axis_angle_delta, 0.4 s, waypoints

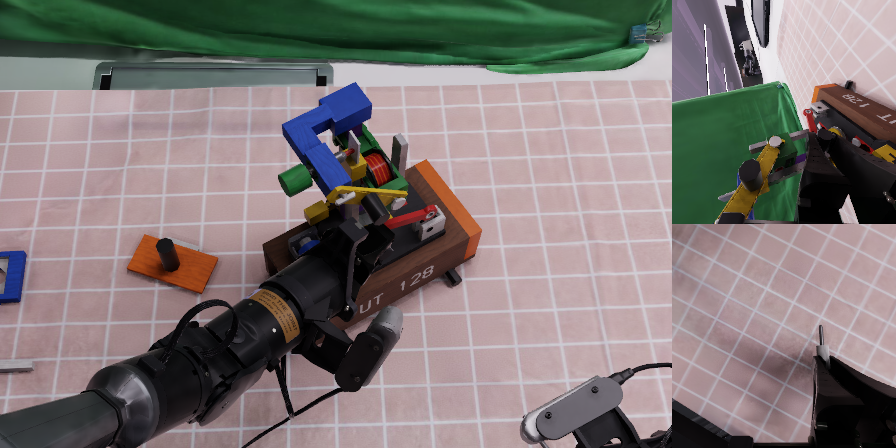R 206 -195 39, 32 20 -92, 52 -86 0, 12. L 382 -12 147, 69 -63 -36, -20 31 -93, 15. Camera -1 14 861, 49 1 -87, 3 -100 0

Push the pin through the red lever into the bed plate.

right position: 12.8 6.9 5.4; rotation: 0.95 0.28 -0.11 20.5; gripper: 0.0
left rotation: -0.78 -0.61 0.16 0.1; gripper: 0.0
